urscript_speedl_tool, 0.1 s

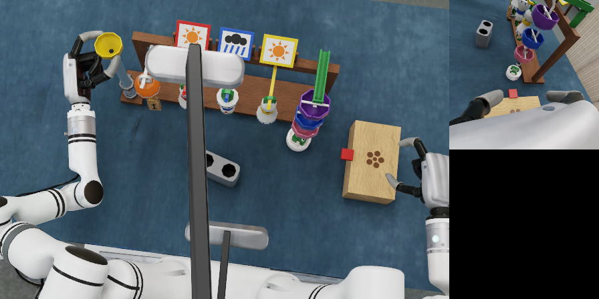R 355 1116 276, -65 57 51, 34 -38 86, 59, tips -4 83 137, -15 134 153, -14 79 81, -30 80 71, -46 83 61. L -244 1072 509, 71 -50 50, -56 3 82, 55, tips 2 82 133, 19 132 150, 18 80 81, 34 81 71, 54 79 71. Camera 1354, 0 97 26, 100 0 0

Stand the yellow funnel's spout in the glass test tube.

speedl(in_tool([0.000, 0.000, 0.000, 0.00, 0.00, 0.00]), a=5) # right
rq_move(105) # right
set_thumb([0.000, 0.000, 0.000]) # right
set_index([0.000, 0.000, 0.000]) # right
set_middle([0.000, 0.000, 0.000]) # right
set_ring([0.000, 0.000, 0.000]) # right
set_little([0.000, 0.000, 0.000]) # right
speedl(in_tool([0.054, 0.015, -0.033, 0.10, -0.02, 0.03]), a=5) # left
rq_move(228) # left
set_thumb([0.000, 0.000, 0.000]) # left
set_index([0.000, 0.000, 0.000]) # left
set_middle([0.000, 0.000, 0.000]) # left
set_ring([0.000, 0.000, 0.000]) # left
set_little([0.000, 0.000, 0.000]) # left
